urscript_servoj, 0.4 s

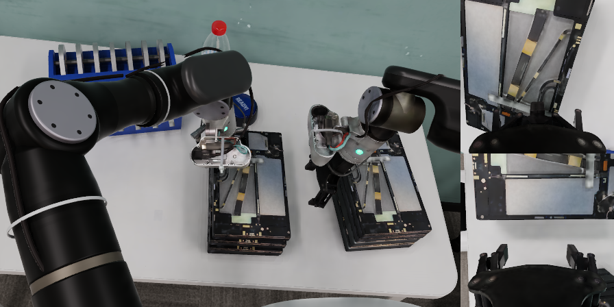R joints 104 38 -112 -99 49 51 45, 408 -93 151, 3 20 -98, 100 -7 1, 70. L joints -103 21 127 -76 13 -40 -32, 476 66 119, 5 -22 -97, -13 96 -23, 0. Camera -4 206 932, 52 -15 -84, -7 -99 13
servoj([1.8074, 0.6673, -1.9611, -1.7305, 0.8577, 0.8960, 0.7818]) # right
rq_move(0) # right
servoj([-1.7912, 0.3643, 2.2088, -1.3298, 0.2255, -0.6907, -0.5655]) # left
rq_move(255) # left

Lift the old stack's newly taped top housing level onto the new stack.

servoj([1.7087, 0.5946, -1.9900, -1.6684, 0.8938, 0.8572, 0.6678]) # right
servoj([-1.7976, 0.6409, 2.2187, -1.6539, 0.1269, -0.3159, -0.6605]) # left
